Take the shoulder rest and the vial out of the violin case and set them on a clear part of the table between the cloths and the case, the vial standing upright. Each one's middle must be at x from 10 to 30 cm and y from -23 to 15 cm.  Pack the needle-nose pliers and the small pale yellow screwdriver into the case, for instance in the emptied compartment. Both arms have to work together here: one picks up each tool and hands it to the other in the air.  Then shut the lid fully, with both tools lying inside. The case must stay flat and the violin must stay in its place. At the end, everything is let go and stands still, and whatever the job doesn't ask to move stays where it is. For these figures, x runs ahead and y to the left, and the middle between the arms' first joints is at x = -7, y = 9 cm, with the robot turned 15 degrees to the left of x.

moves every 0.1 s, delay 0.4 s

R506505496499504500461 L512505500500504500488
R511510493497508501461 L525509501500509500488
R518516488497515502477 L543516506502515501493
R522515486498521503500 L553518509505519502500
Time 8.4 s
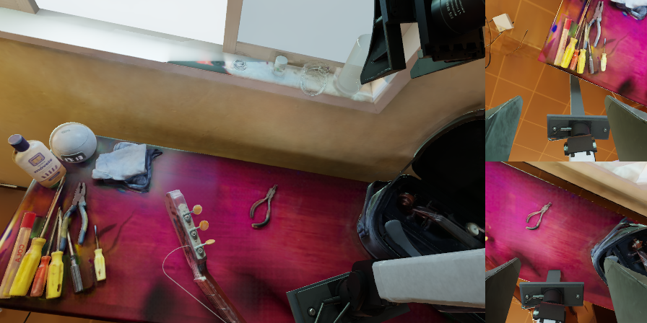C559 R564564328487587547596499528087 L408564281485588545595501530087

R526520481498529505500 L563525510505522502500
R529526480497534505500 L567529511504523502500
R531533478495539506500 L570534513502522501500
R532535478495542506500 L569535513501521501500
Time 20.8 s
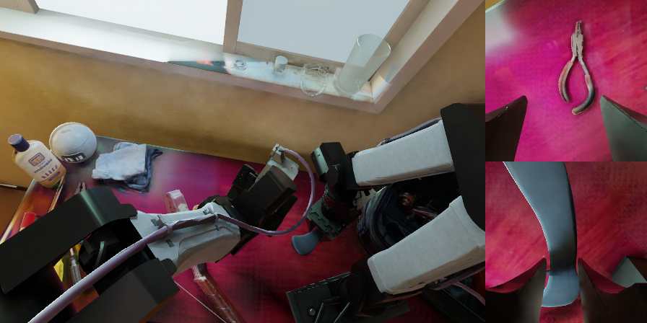C559 R572661293528596493559477422033 L533652307539572558583500444077

R506501498500497497490 L510513495
R506501498500498497490 L510513495
R507501498500498497490 L510513495
R507501498500498497490 L508511496
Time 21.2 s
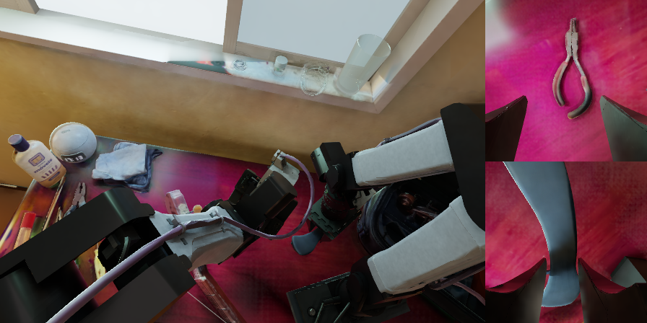C559 R572661293528596493559477423033 L534655307540572557582499443077

R506501498499498497490 L506504500
R506501498499498497490 L505499503
R506501498500498497490 L503497503
R506501498500498497490
R506501498500498497490 L499502499
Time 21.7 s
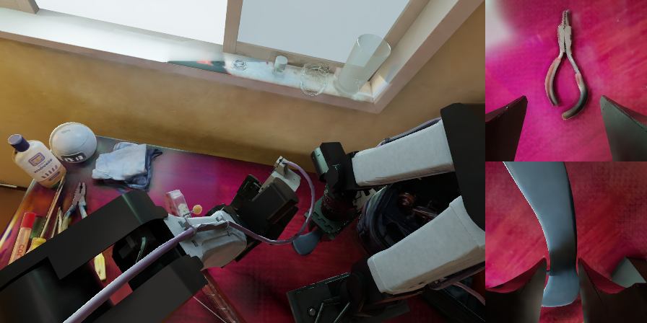C559 R572661293528596493560477423033 L536659305540573556581500442077

R506501498500498497490
R506501498499498497490
R506501498500498497490
R506501498500498497490
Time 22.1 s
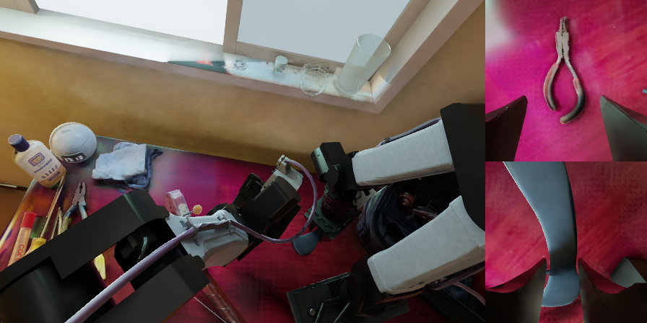C559 R572661293528596494560477423032 L537658306541572556581499442077

R506501498500498497490
R503500499500499499522
R500499500501500500522
R500493506503501500519
R500488510505502501500
R503472516509502502500 L497505499499500501500
R505458520512502503500 L496508498498500502500
R513448523513500504500 L497514497498501502500
R519444524512498506500 L498519497498502502500
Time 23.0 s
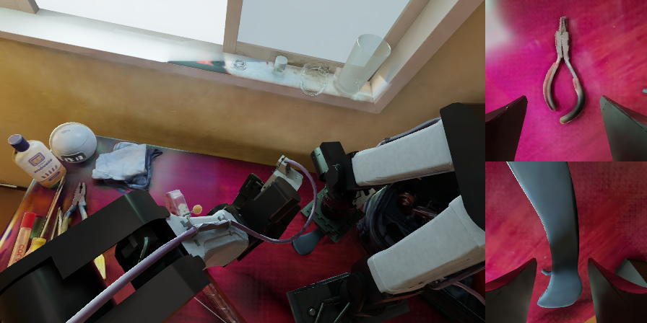C559 R572661294528596495560478423053 L537658306541572556581499442077

R528455517511499506500 L500521499
R533468510511501506500 L501520500
R527481507516499503500 L502515501
R518485511522497499500 L503509502
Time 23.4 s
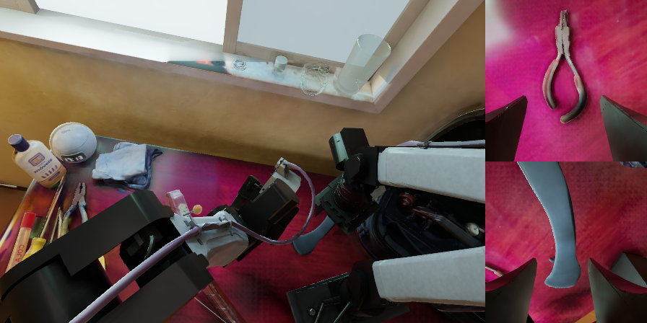C559 R574651297526596501558485420053 L537660305540573555581500442077

R510492508526496495500 L504505503502501498500
R508499500526498494500 L503505503
R519502493519501494500 L501506501
R530503491512503494500 L499506499
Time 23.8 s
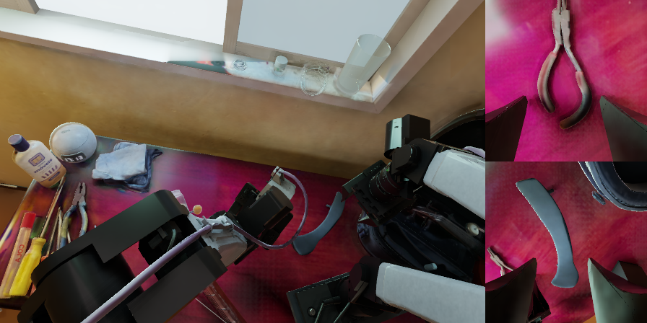C559 R586639304524595518553502415053 L536669304539575554581500441077

R549497490505505492500 L499506499
R562491488501505490500 L499505499
R567493478496504490500 L498505499
R566495472494502491500 L498505499
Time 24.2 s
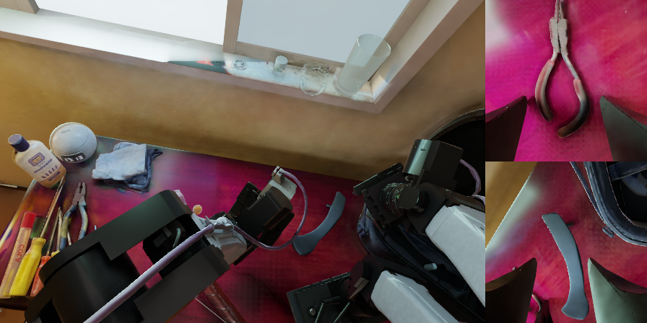C559 R592637307532584543553522418053 L537669305541572555580499440077

R563499464492500492500 L498505498
R560501460492499492500 L497505498
R552508458491495494500 L497505498
R545513458490492496500 L497505498
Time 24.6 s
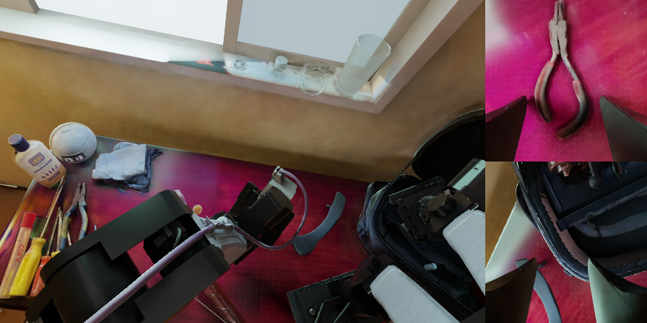C559 R615637300548579538540519410053 L538669306542572555580499440077

R533518469490485498500 L497505498
R525520480491480498500 L497505498
R513516493494479499500 L497505498
R505512499496481499500 L497505498
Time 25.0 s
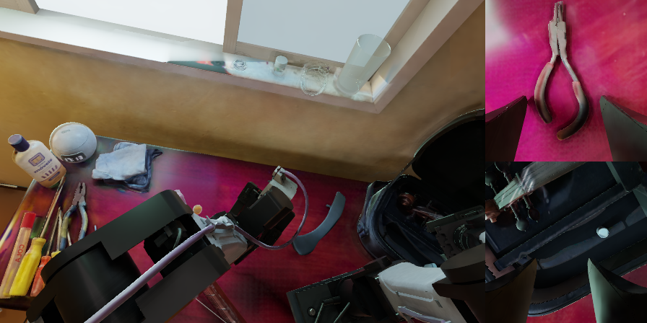C559 R635640284555580525532508406053 L538669306542572555580499440077

R503503503499486498500 L497504498
R504497504501491498500 L497505498
R503495504502494498500 L497504498
R503495505503496498500 L497504498
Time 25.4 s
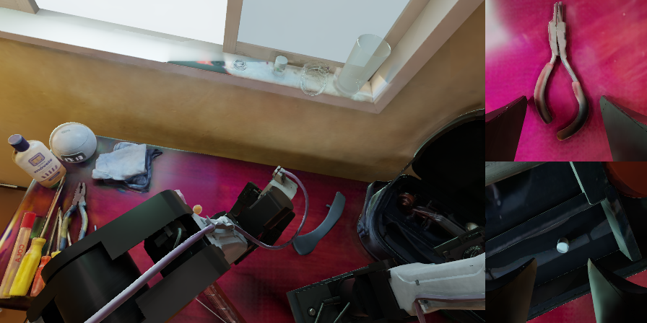C559 R642649275550583524544499410053 L538669306542572555580499440077

R503495504503497498500 L497504498
R503496504503498499500 L497504498
R502496504 L497504498
R502496503 L497504498
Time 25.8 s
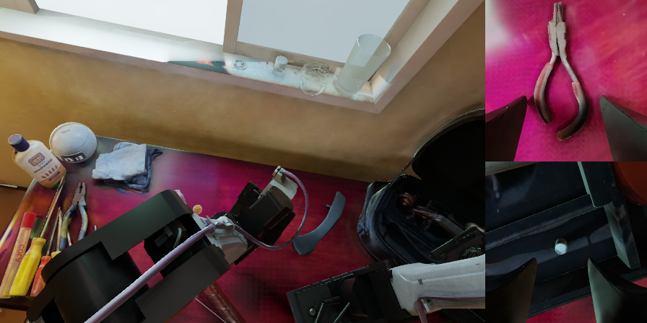C559 R642650275549583526551497414053 L538669306542572555580499440077

R503496502 L497504498
R502497501 L497504498
R502498500 L497505498
L497504498
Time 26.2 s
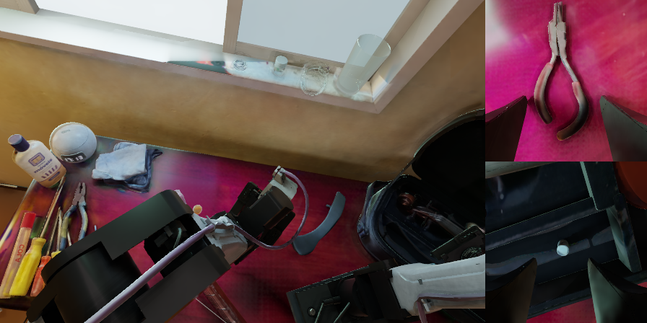C559 R642650276548583528553498415053 L538669306542572555580499440077

L497504498
R498506499499501502492 L499500499500500500494
R496514498498502504492 L500496500500500500494
R496520497498502505495 L497497499500500501500
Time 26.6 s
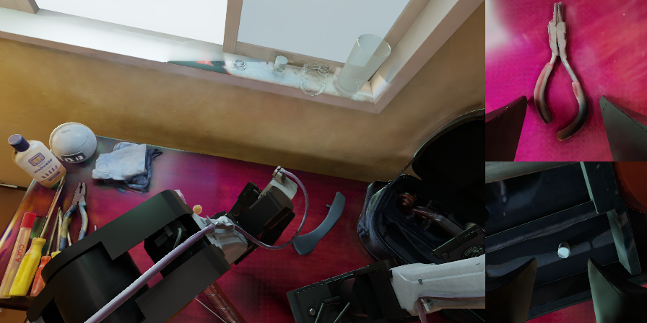C559 R643649276549582529553499415053 L538669306542572555580499440077

R496525497498502506500 L494498499499499503500
R497524497498502505500 L494499499499499503500
R498521497498502504500 L495500500
R499516498499502502500 L495500500
R500513498499502502500 L495500500
